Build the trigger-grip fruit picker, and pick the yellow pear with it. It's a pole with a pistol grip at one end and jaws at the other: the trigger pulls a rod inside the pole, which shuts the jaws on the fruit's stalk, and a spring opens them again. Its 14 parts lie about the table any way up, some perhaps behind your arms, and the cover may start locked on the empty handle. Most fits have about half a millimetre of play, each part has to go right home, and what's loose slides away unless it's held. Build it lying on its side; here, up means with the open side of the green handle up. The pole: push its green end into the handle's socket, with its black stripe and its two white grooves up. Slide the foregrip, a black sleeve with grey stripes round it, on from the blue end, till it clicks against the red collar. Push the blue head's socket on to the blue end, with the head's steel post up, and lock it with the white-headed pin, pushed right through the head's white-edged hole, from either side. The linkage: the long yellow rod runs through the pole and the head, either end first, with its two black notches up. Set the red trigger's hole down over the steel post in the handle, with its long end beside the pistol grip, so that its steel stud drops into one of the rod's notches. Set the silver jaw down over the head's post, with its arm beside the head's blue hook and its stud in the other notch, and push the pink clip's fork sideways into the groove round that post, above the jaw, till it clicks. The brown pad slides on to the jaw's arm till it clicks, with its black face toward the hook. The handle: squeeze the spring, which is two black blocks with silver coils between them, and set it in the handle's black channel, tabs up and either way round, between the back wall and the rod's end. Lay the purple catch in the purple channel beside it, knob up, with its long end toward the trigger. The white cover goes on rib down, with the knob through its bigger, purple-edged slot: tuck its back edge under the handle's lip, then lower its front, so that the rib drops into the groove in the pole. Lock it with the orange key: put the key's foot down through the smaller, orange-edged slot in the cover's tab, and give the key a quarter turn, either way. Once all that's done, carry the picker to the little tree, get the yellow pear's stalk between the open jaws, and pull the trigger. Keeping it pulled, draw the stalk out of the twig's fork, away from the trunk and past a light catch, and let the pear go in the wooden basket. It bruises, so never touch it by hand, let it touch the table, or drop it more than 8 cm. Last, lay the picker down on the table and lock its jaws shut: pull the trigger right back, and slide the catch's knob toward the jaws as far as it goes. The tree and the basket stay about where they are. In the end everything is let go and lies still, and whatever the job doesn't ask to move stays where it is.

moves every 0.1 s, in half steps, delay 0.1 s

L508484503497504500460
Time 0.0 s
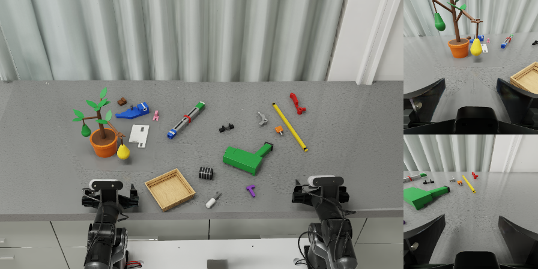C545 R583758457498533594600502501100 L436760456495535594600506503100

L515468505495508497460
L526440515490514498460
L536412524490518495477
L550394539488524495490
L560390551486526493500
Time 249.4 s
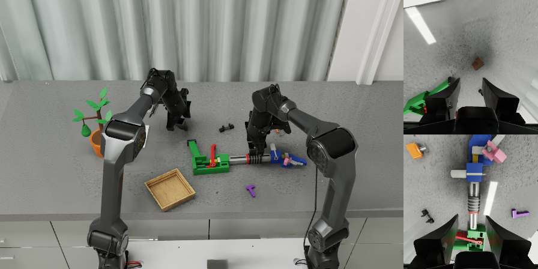C545 R540752488491599513507514401050 L487754520526595519535472590041

L482484513536564567500
L482480518536562567500
L485480523535560565500
L487484527533556564500
L488498529533548556500
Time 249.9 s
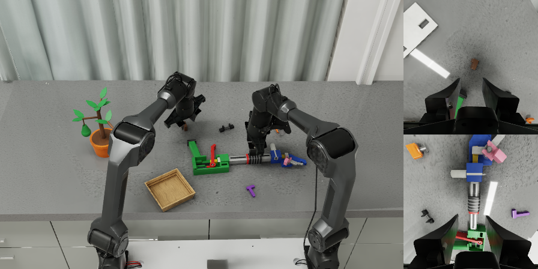C545 R540752488491599513507514401050 L488754519501595530578481560041

L490510532530544551500
L492514531525536542500
L493510532523532536500
L491502529519520526500
L489496528517514520500
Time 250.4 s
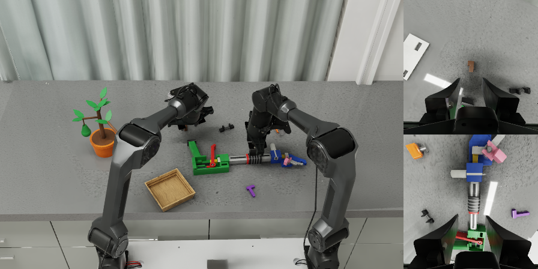C545 R540752488491599513507514401050 L490758520489591541593495537041

L485490526515508514500
L485488526515508514500
L484488524513506512500
L484486524512506514500
L486486520510506512500
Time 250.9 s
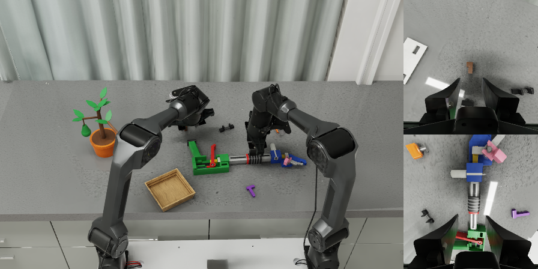C545 R540752488491599513507514401050 L490759521487589543594497534041

L489490518509504511500
L493492514508502506500
L497494508
L500496503
hold
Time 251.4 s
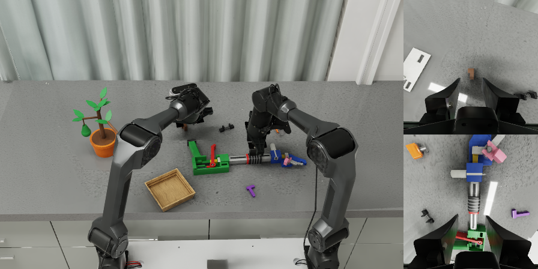C545 R540752488491599513507514401050 L488758523484587547595500531041

hold
hold
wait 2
L498516504500500500491
L495532510500500500491
L494546511497500500495
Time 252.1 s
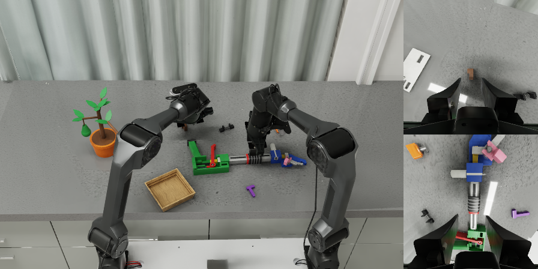C545 R540752488491599513507514401050 L488758523485586548595500531035

L490554513
L489546512
L489538509
L491522505
L491510502
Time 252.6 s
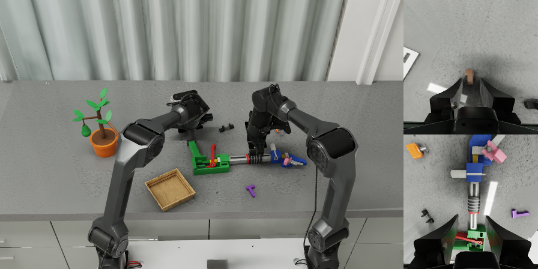C545 R540752488491599513507514401050 L488767525485587547595500530033

L493504501
L492504499
L492504499
L492504499
L493502501
L496500501
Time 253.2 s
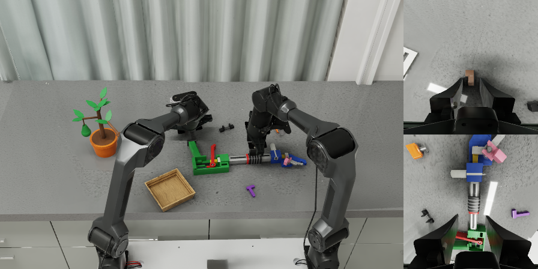C545 R540752488491599513507514401050 L488768525485587547595500531033

hold
hold
hold
L500500500500500500467
L500500500500500500467
